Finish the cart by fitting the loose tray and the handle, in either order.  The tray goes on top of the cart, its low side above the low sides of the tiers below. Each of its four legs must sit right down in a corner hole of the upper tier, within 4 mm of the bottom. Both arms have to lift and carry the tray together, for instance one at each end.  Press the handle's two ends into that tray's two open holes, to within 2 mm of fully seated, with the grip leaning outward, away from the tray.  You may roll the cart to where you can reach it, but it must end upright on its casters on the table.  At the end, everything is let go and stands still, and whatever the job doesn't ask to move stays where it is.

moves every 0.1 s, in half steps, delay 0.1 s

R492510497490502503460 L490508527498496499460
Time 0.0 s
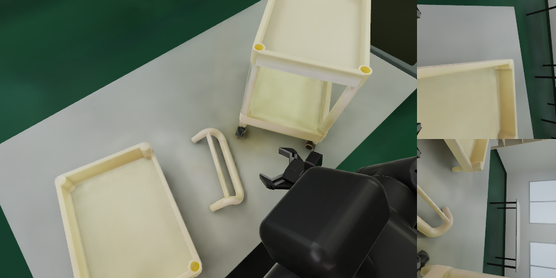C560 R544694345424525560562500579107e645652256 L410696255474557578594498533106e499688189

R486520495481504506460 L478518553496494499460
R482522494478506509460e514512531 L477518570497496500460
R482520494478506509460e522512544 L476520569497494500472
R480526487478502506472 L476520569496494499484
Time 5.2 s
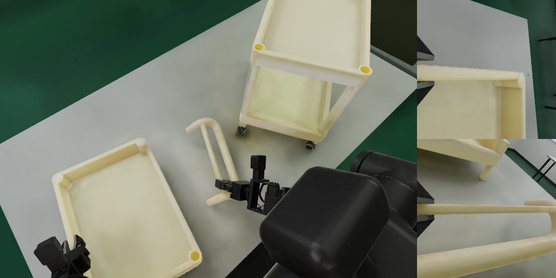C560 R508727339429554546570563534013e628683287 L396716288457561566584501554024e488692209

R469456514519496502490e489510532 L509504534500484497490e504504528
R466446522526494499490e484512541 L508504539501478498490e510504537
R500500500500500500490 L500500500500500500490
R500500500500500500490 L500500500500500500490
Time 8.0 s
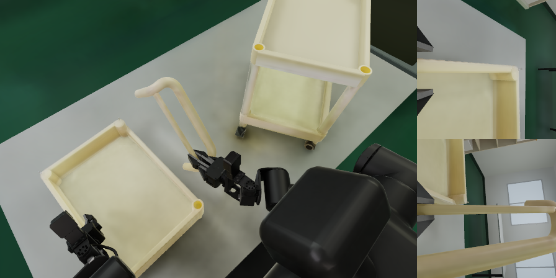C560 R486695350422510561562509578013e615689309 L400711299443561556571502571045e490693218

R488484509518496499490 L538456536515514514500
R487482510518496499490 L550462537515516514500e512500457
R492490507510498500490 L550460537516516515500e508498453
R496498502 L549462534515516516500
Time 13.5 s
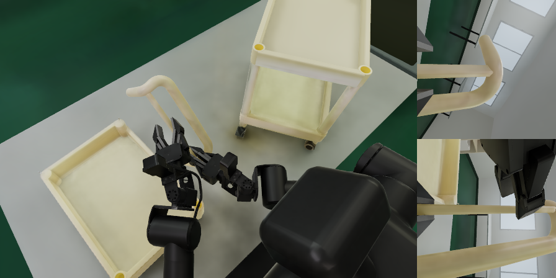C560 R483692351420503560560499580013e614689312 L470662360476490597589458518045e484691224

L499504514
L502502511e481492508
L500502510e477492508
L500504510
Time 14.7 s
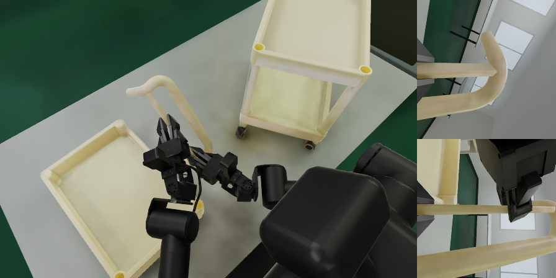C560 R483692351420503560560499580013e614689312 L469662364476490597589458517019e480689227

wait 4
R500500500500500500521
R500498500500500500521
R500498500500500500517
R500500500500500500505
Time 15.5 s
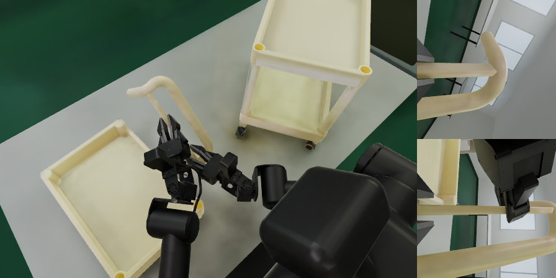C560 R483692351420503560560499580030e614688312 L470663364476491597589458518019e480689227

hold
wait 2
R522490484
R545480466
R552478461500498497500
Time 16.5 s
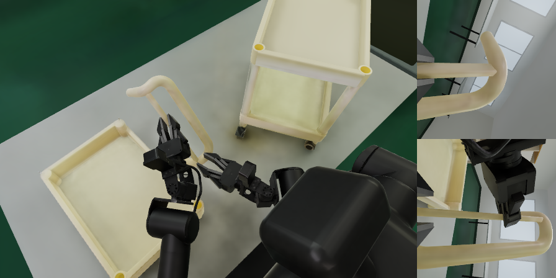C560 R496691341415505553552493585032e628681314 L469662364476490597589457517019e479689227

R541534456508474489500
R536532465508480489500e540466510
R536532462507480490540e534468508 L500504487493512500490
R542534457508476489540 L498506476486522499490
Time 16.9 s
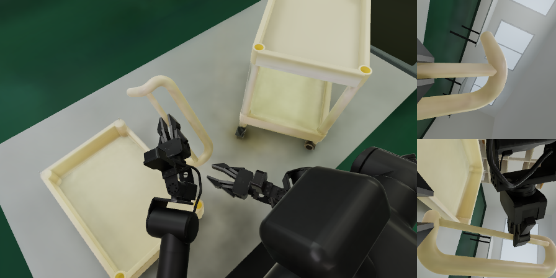C560 R503697334408508539537485592038e637673318 L470663363478492597589458516019e477688226

R538534463508480489530 L492496477489518502490
R536532459507480490511 L495494476490518503490
R541532448509476492500 L499500474487524500490
R538532456507480490500 L492496477489518502490
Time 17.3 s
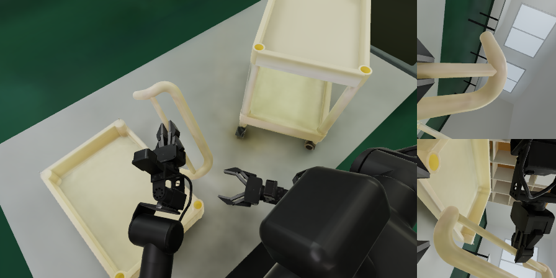C560 R510702326404511525521476595074e643666322 L471665359494502600591458506019e468684220

R536532455507478490500 L494494478489518502490
R541530446509474492500 L501498476487524500490
R539530454509480492500 L491496478489518502490
R521518476504490495500 L494498475486522502490
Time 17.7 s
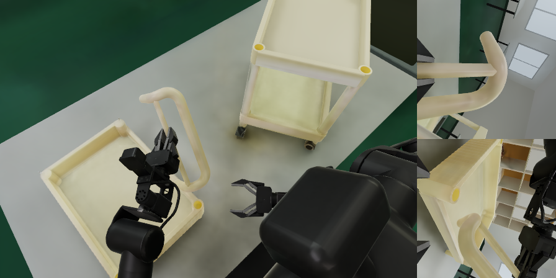C560 R517708317402516510504469595074e646660326 L471666354510511599591458496019e460677216

R507506490 L498500469483528500490
R502502497 L490500467482528501490
R502502497 L491500468482530501490
R502502497 L491500468482530501490
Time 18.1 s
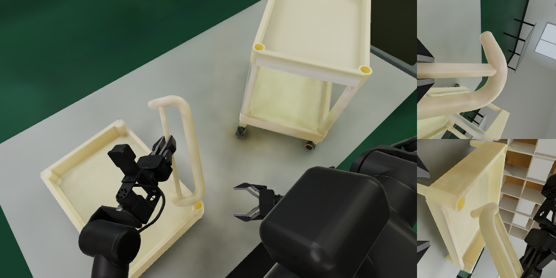C560 R519709315402517507501467595074e646659327 L472667347531524592588456482019e451669214

R502502497 L490500470482528501490
L495506466480530500490
L496506465480530500490
L494508461480530500490
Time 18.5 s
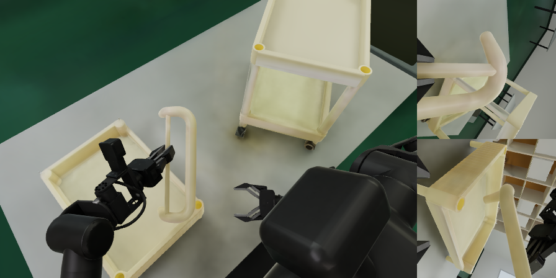C560 R519709314402517507501468595074e646659327 L472669340551536578582452468019e444660217

L495512456480530500490
L496518449479528502490e484470515
L498520446479528502490e486472512
L502522441479528502490
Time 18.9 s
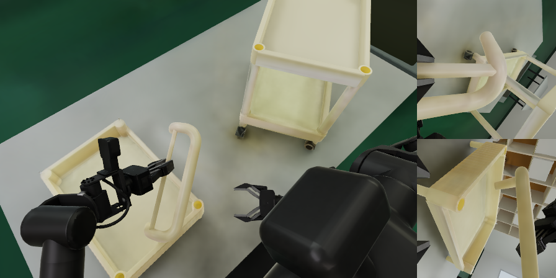C560 R519709314402517507501468595074e646659327 L473672329567546558573446458019e440653220

L501526436477528500490
L500528433477528500490
L499528434479528502490
L498518459486516502490
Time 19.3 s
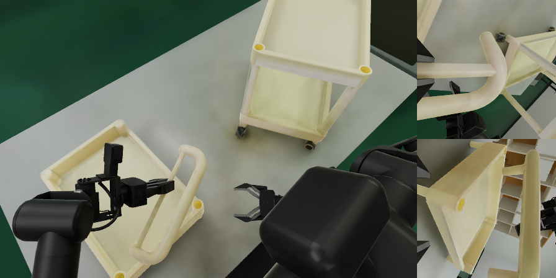C560 R519709314402517507501468595074e646659327 L474677316578553534563438453019e438647221

L501518458486516502490
L504524441481526498490
L502520457486518499490
L502518461487514500490
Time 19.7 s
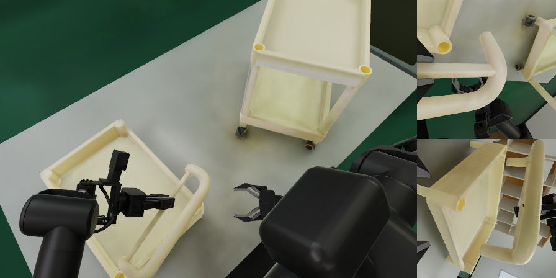C560 R519709314402517507501468595074e646659327 L475682306582556516556433451019e436643221

L502518454486518502490
L501520456486518502490
L501510476493510500490
L499512482494506501490
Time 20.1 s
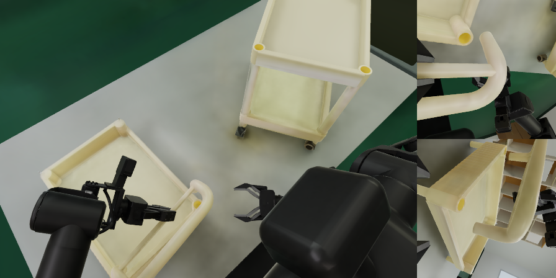C560 R519709314402517507501468595074e646659327 L475685298582557502550429451019e436641221

L500516480494508501490
L500516480494508501490
L500514483496506499490
L500510487496504499490
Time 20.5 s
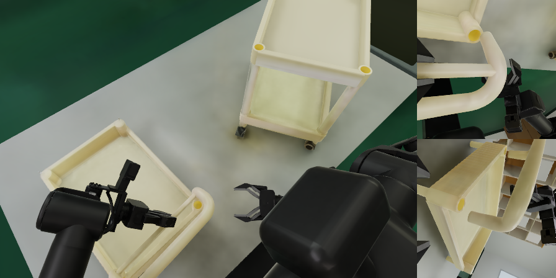C560 R519709314402517507501468595074e646659327 L476688295582557496548427451019e435640221

L498508489
L499506492497502500490
L499508492497504500490
L500508490
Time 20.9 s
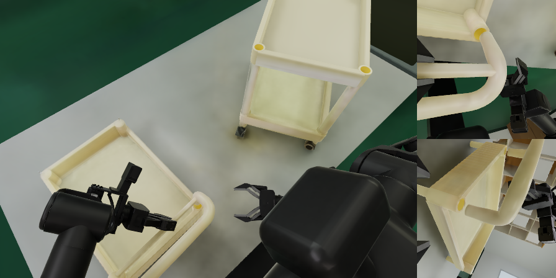C560 R519709314402517507501468595074e646659327 L476690293582557492547426452019e436641221

L499506492498504499490
L499504494
hold
hold
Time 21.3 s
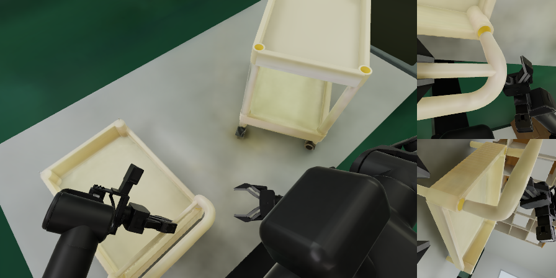C560 R519709314402517507501468595074e646659327 L476691292582556490545425451019e436641222

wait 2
L496502502497498500490
L495506504496496499490
L496512502
L500516500
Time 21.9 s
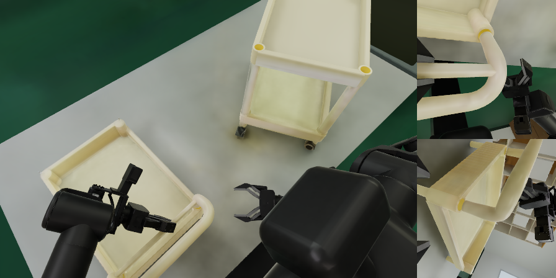C560 R519709314402517507501468595074e646659327 L475691292582556490546425453019e436641222

L501518498
L501518498
L501516498
L500510500
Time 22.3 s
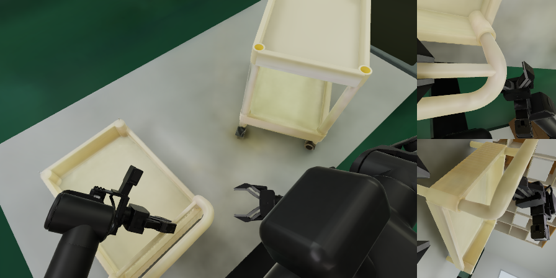C560 R519709314402517507501468595074e646659327 L475694292582556490546424453019e436642222

L498512499
L500514497
L500516497
L500516497
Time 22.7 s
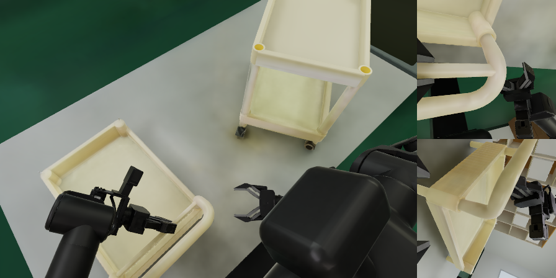C560 R519709314402517507501468595074e646659327 L475695292583556490545424453019e436642222

L500512500
L500512500
L498510499
L500510497
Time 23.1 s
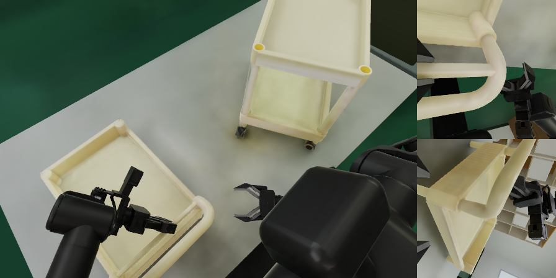C560 R519709314402517507501468595074e646659327 L475696292583555490545424453019e436643223

L500512497
L500512497
L498510499
L498510499
L500512497
L500512497
L498510499
L498510499
L500512497
L500512497499500502524
L498510499499500502524
L500510497499500502519
L500502500499500502505
hold
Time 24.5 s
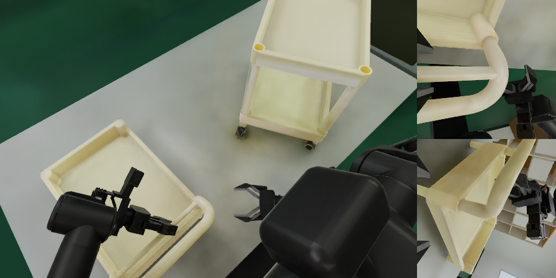C560 R519709314402517507501468595074e646659327 L475697292582556490546424453041e436643223

hold
hold
R524508515493504500500 L484484508500498500540
R549516532487510500500 L469466514501498498540
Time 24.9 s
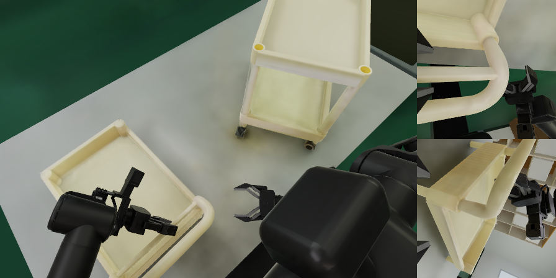C560 R520709315402517507502469595074e647658327 L475697292582556490546424454047e436642223

R562524541486512499500 L460458520501496498540
R541518526491508498500 L474472515500498500527
R541518526491508498500 L470488503501490498516
R552516534487510500500 L462496491501480496507
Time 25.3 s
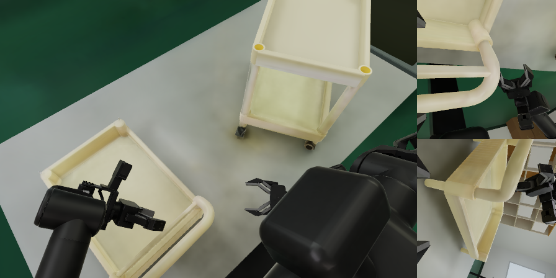C560 R530712321402518512508478597074e649653329 L469690295583555492546424454095e435639224

R561524538486512499500 L451498488500474493500
R541518526491508498500 L468496493500484493500
R541518526491508498500 L469498492501484496500
R551516536487510500500 L463498490500480493500
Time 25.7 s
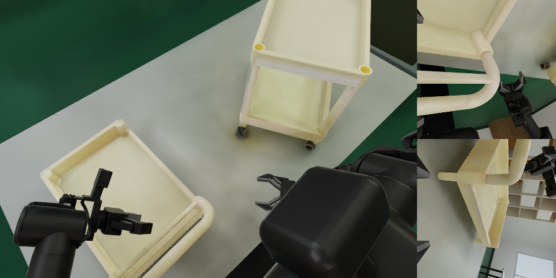C560 R539716327403519517515487598074e650649330 L461690293585552504549422460099e435639218

R561524538486510499500 L452500487500476493500
R542518524492506501500e508496489 L469500492501484496500
R542518524491508498500e510498487 L470498490501484496500
R552518534487512500500 L463498490500478493500
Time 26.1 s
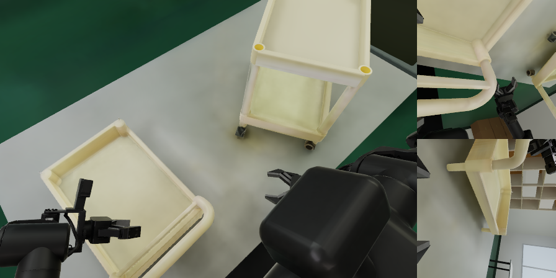C560 R549719333404520521521496598074e651647330 L454690291586548515550420467099e436639213

R561522538486512499500 L451500486500474493500
R542516524491508498500 L467500490502484494500
R542510521493508500500 L469498492502484494500
R553508532490512503500 L463498490500480493500
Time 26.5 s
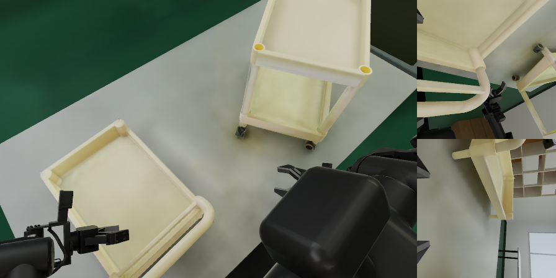C560 R559722340406521527528504596074e653646329 L447690289586544527551418473099e436639208

R564512538492512501500 L452500484500476493500
R543510522496508499500 L467500490501484496500
R543500522497508500500 L467500490501482496500
R553490532498512503500 L463496490500478493500
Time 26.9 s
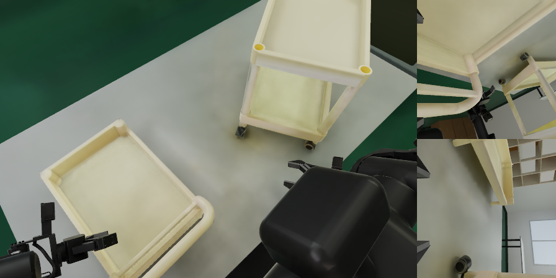C560 R570723347408521533536509593074e653645328 L440690287583540539550416479099e437639205

R562494537499514502500 L452500484500476493500
R542498521500508500500 L467500490501484496500
R540490520504508501500 L467500490501484496500
R549478532506514502500 L461498488500480493500
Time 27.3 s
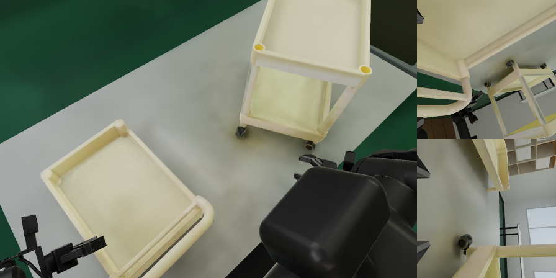C560 R580721353411520540543510590074e654644328 L432689285579537550549414486099e437639202

R558476539506516502500 L454500485500476493500
R539484524506510502500e510492483 L467500490501484496500
R539484524506510502500e512494477 L469502492501484496500
R553476532508516503500 L466502492502478491500
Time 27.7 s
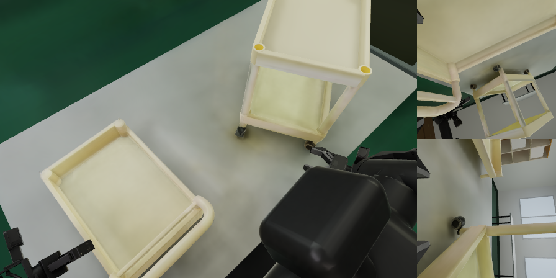C560 R589717359414516549550507586074e655642327 L425689283573533560547412492099e438639200

R558472536508516503500 L458506489502476491500
R539484524504510501500 L472504491501484496500
R539482522506510502500e511494478 L475506496502484494500
R549474532508514503500e514494471 L472510497503480492500
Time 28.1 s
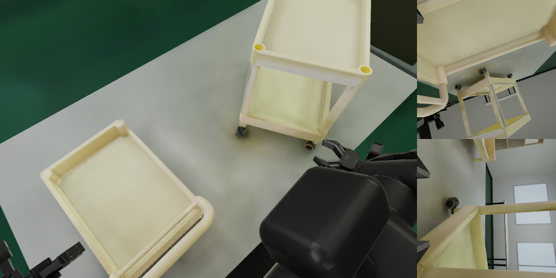C560 R599712365419512557558504581074e657641324 L419690281566529570543410497099e439640199

R561472536508516503500 L468516496502478491500
R539480524506510502500 L480510497500484493500
R537482520506510502500e510498477 L482514501503484492500
R550474530508514503500e512496471 L480518503504482491500
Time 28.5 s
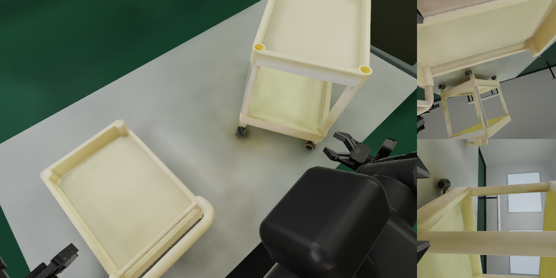C560 R608707371424507564565502576074e659640321 L414693281557524578538408501099e439642198

R559472534509518504500 L479526502503478490500
R538480523506510505500 L486516502503484492500
R514494508 L482526504504480491500
Re509498472 L473534510508470486500
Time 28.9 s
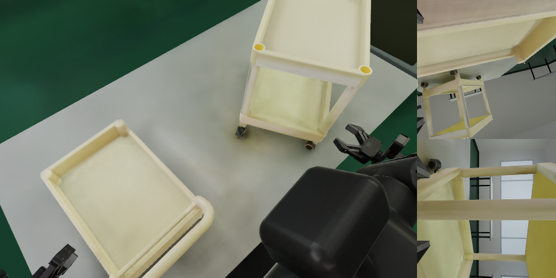C560 R617703377429502571571500571074e660639317 L410696282548519586532405503099e441645197

Re510498463 L472546507506466482500
R504496501 L472548507506468482500
L471548508508468483500
L467548510508466483500
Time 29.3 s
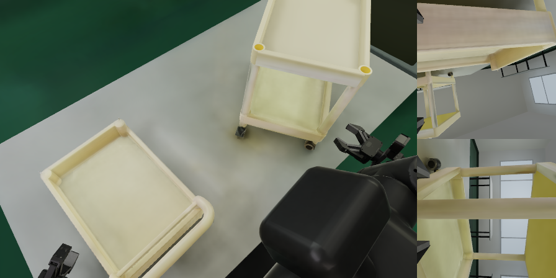C560 R617703377429502571571500571074e661639313 L404705285528509596520402503099e443652198

Re508500463 L467548510506468482500
Re509500454 L472544511504474485500
R508494503 L476534509504480488500
L478524506504482491500
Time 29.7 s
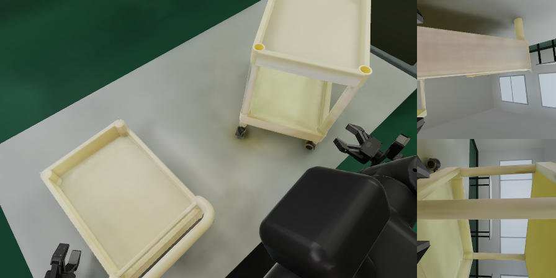C560 R617703377430502571571500570074e662640309 L398714287508503600509400503099e446659201

Re506502462 L481520506503486492500
Re506504452 L486518505502490494500
R505496504 L488512506504492495500
L489508504502492497500
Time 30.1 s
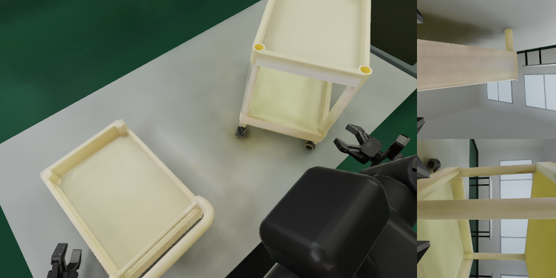C560 R617703377430502571571500570074e662640305 L395718288500501600503400501099e448663205

L490506503501494498500
Re502504464 L493506502502494497500
Re502504461 L492506504502494497500
R504496501 L492506504502494497500
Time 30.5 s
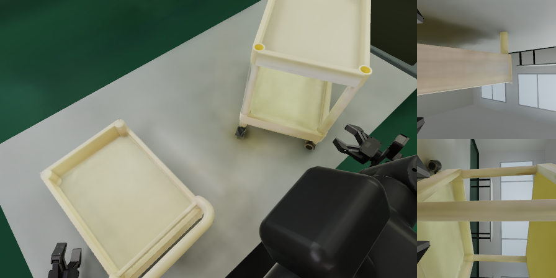C560 R617703377429502571571500571074e663641302 L394720289495500600501400500099e448664207

L492504501
L494500501
hold
hold
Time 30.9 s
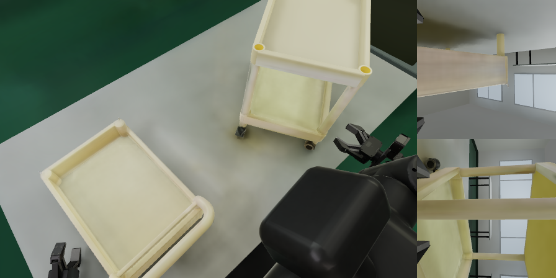C560 R617702377430502571571500570074e663641300 L392721289493500600500400500099e449665208

hold
hold
hold
hold
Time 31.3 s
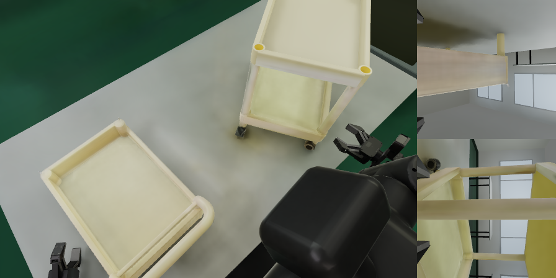C560 R617703377430502571571500571074e663641300 L392721289493499600500400499099e449665208

R486500515500500497500 L510502523
R473500530 L522504544
R468496536 L530502550
R468498533 L529500544
R468498533 L519498532
